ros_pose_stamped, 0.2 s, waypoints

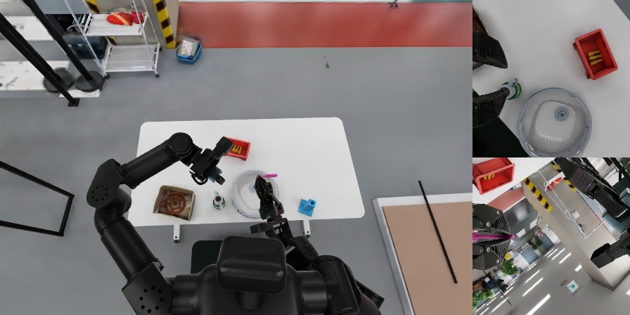R 392 -78 291, 96 28 8, 12 -63 77, 6. L 410 105 247, 14 -11 -98, -64 -77 0, 35. Camera 69 41 1227, 41 -2 -91, -2 -100 2
right_pose: {position: {x: 0.3916, y: -0.0775, z: 0.2908}, orientation: {x: 0.564, y: 0.373, z: 0.704, w: 0.217}}
right_gripper: {position: 0.0057}
left_pose: {position: {x: 0.4100, y: 0.1047, z: 0.2470}, orientation: {x: 0.937, y: -0.337, z: 0.084, w: 0.029}}
left_gripper: {position: 0.0349}

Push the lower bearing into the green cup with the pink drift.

right_pose: {position: {x: 0.4013, y: -0.0465, z: 0.2732}, orientation: {x: 0.542, y: 0.411, z: 0.693, w: 0.238}}
right_gripper: {position: 0.0000}
left_pose: {position: {x: 0.4089, y: 0.1046, z: 0.2460}, orientation: {x: 0.937, y: -0.337, z: 0.083, w: 0.029}}
